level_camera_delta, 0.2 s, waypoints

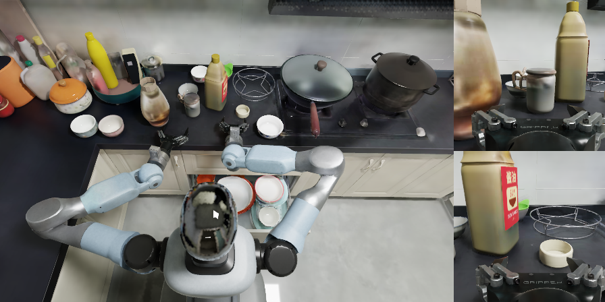R 62 924 814, 4 29 96, 100 0 -4, 93. L -203 910 748, 25 8 96, 97 0 -25, 99. Camera 980, 2 83 55, 100 -3 0

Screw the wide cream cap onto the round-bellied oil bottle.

R505504502501507500499 L487494488502502500501
